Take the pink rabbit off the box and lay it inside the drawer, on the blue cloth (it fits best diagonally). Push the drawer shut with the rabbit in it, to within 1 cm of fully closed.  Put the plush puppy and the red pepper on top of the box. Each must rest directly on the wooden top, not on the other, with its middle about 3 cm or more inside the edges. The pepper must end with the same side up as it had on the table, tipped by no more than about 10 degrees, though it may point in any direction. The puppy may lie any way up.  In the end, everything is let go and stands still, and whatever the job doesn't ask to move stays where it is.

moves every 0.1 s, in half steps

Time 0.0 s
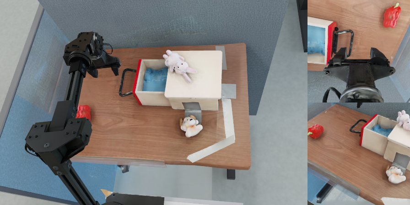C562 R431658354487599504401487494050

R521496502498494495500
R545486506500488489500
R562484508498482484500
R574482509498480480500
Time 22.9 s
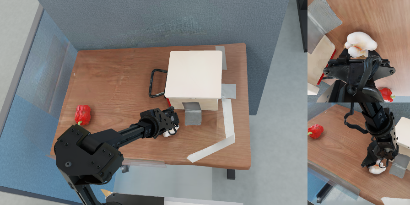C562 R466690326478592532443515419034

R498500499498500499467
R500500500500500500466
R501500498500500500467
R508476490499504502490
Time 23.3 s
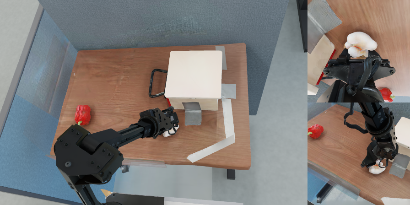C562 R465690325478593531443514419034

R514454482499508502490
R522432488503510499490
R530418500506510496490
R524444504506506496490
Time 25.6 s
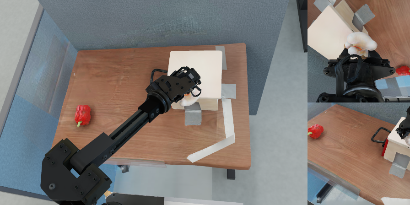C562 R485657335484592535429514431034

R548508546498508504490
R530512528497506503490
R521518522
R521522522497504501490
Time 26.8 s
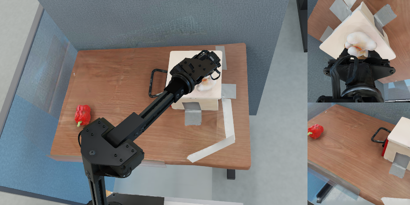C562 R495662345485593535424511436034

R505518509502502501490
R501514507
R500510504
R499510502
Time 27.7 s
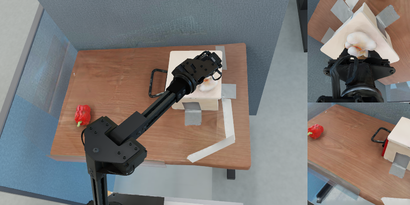C562 R496663346486592535423512437034

hold
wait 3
R500502500499500502517
R500502500500500500517
R500500500500500500515
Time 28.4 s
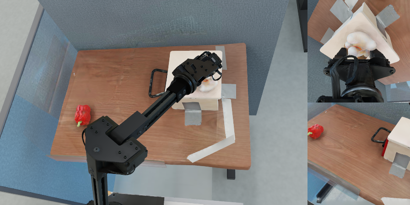C562 R496664346485592535423512437049

hold
hold
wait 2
R499478493
R496454488
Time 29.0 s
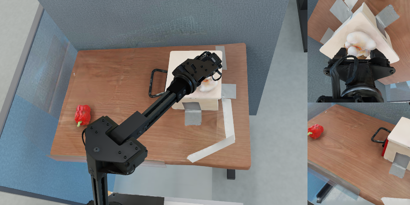C562 R496664346485592535423511437050

R473452487496500500500
R452450491496504498500
R447464493494502500500
R437482495494504500500
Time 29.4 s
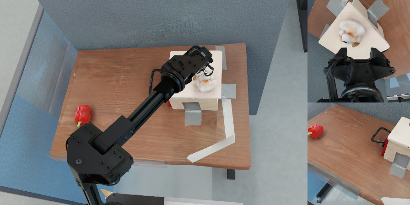C562 R490655344485593533420508441050

R425496499494510500500
R426500500494510498500
R426502500493508497500
R425504499492510499500
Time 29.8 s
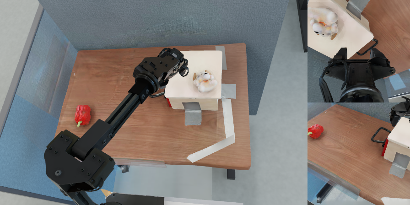C562 R476656343487595528414504448050

R423506498492510499500
R425506499492512499500
R423510498492512499500
R426512500492510499500
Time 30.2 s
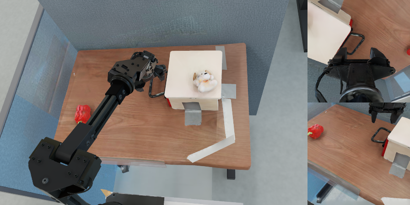C562 R462659343489597523409500458050

R427514498490512498500
R425518497490512498500
R425520499490512498500
R425518499490512498500
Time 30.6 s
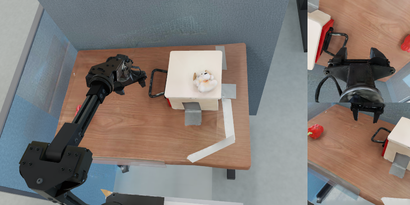C562 R448662343492598517404497470050

R425520497490512498500
R427520498492512499500
R425522499490512498500
R425522499489512495500
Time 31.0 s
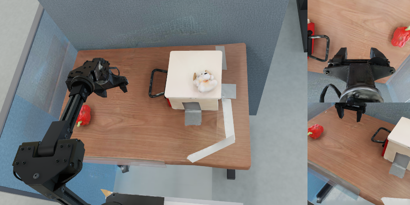C562 R434666342495599512401497483050

R426520500491510496500
R428520502493510497500
R426522501493512497500
R428524500493510497500
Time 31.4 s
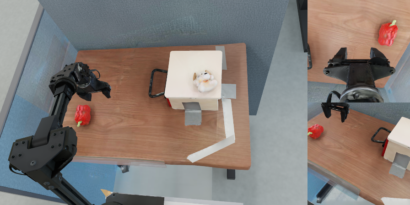C562 R420670343497600507400497494050

R429526498493510497500
R435526499493508495500
R444524498495506496500
R455520499495504496500
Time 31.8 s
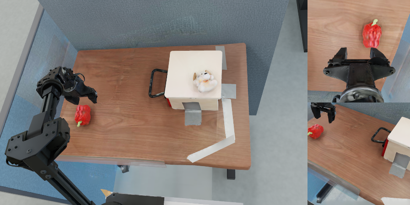C562 R409675342498600502400498502050

R466518499495502496500
R472514499
R478514500499502497500
R482510501
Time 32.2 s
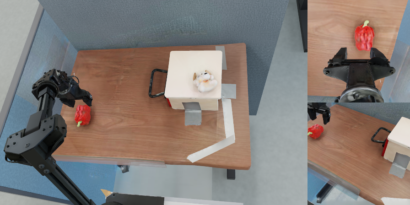C562 R404678342499600500400499504050

R484508502
R484508502501500498500
R486508503501502498500
R486508503
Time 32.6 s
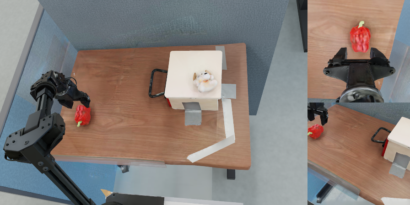C562 R402679342500600500400500506050

R491504501
R495500502
hold
R498498504
hold
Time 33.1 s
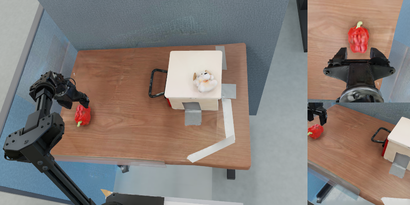C562 R401680342500600499400500506050

hold
hold
hold
hold
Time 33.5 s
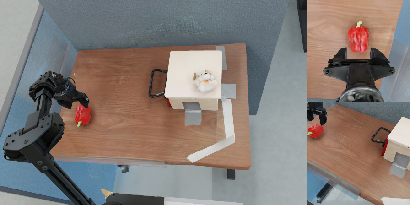C562 R401680342501600500400501505050

hold
R500506500
R501512498498502499500
R502516496
R501516498
R501518498
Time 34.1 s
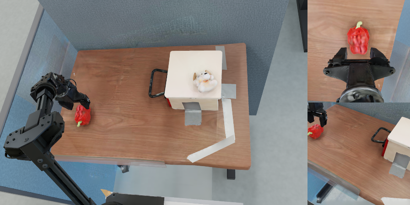C562 R400682342501600499400501506050

R502514496
R502514496
R499516497
R502518496
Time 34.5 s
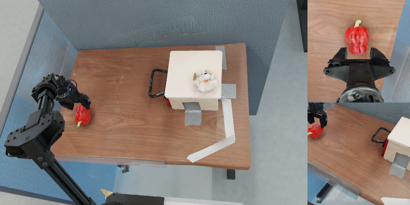C562 R400684343500600500400500507050

R500520494497502501500
R500518494
R502518494
R502518494
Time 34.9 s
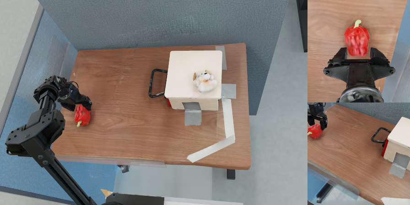C562 R400687343500600500400500507050

R502520494
R502520494
R503518493
R502512494
